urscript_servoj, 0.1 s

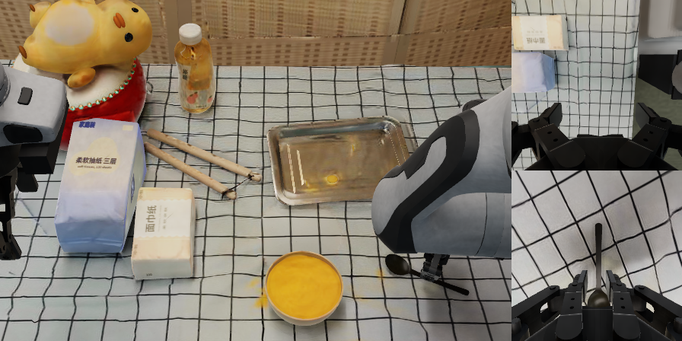R joints -6 9 0 -153 0 163 65, 411 -299 38, 0 0 -100, -90 44 0, 23. L joints -1 -41 -1 -154 -1 113 44, 328 239 300, -1 0 -100, -100 1 1, 85. Camera -92 -12 884, 64 -2 -77, -3 -100 0
servoj([-0.1102, 0.1577, -0.0006, -2.6788, -0.0085, 2.8390, 1.1352]) # right
rq_move(187) # right
servoj([-0.0090, -0.7089, -0.0151, -2.6821, -0.0126, 1.9635, 0.7710]) # left
rq_move(0) # left

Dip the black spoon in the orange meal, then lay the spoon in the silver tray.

servoj([-0.1093, 0.1866, -0.0005, -2.6789, -0.0101, 2.8659, 1.1378]) # right
